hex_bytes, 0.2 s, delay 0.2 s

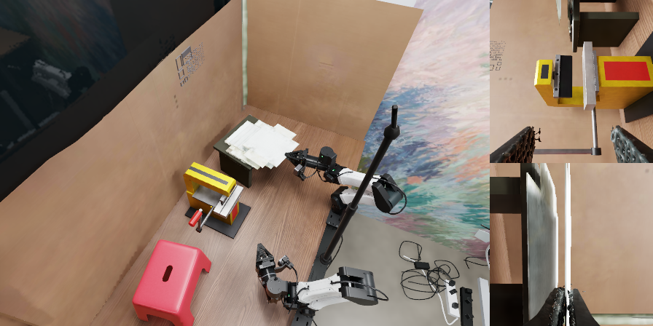R 201 1111 910, -95 0 32, 0 -100 -1, 2. L 63 1157 463, -26 0 96, 2 100 0, 54. Camera 1367, 0 79 61, 100 0 0

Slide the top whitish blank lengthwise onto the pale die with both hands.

8DD83677E7F4790808FFF80080080080080080067D
